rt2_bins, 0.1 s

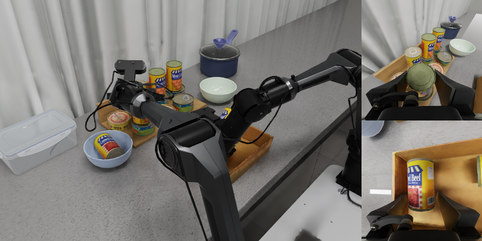R 278 70 28, 38 18 -91, 2 -98 -18, 67. L 539 77 127, 57 -65 -51, -75 -66 -1, 54. Camera -145 590 623, 58 -58 -57, -71 -71 0

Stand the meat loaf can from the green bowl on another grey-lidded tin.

0 128 128 127 127 128 130 79 128 128 128 128 128 128 221
